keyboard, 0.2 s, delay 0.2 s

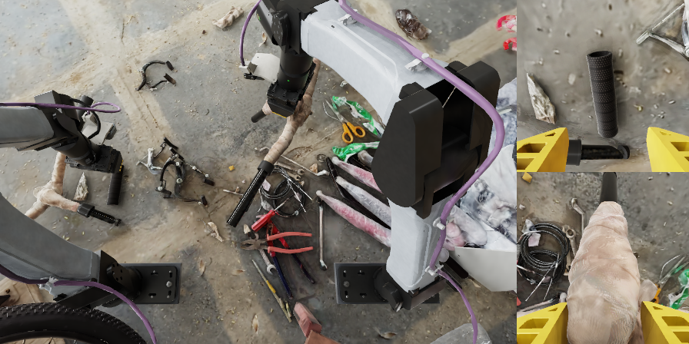R 66 535 315, -1 100 3, 43 -3 90, 43. L -415 674 203, -13 99 1, 99 13 -11, 48. Camera 799, 0 97 26, 100 0 0

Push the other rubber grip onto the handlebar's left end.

R> e4 j1 x43 L> a1 f2 s1 x1
